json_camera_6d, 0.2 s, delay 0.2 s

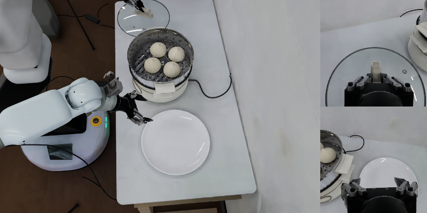R -43 14 1028, 64 16 75, 29 86 -43, 89. L -89 -513 1425, 64 50 58, -28 86 -43, 21. Camera 1190, 0 -45 -89
{"right": {"position": [-0.043, 0.014, 1.028], "rotation": [0.716, -0.490, -0.498, 0.288, 0.856, -0.429], "gripper": 0.089}, "left": {"position": [-0.089, -0.513, 1.425], "rotation": [0.715, -0.112, -0.690, -0.279, 0.859, -0.428], "gripper": 0.021}}

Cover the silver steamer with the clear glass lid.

{"right": {"position": [-0.043, 0.014, 1.028], "rotation": [0.715, -0.491, -0.497, 0.289, 0.856, -0.429], "gripper": 0.090}, "left": {"position": [-0.087, -0.514, 1.424], "rotation": [0.712, -0.115, -0.693, -0.278, 0.860, -0.428], "gripper": 0.000}}
